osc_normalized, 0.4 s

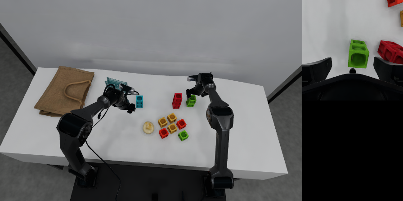R 510 -249 108, 10 2 -100, -23 97 0, 87. L 359 164 175, 24 -9 -97, 36 93 0, 66. Camera -121 2 1101, 50 2 -86, 7 -100 2

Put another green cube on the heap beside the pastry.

[0.001, -0.001, -0.063, -0.004, 0.013, 0.003, -0.77, 0.000, 0.000, 0.000, 0.000, 0.000, 0.000, -0.35]
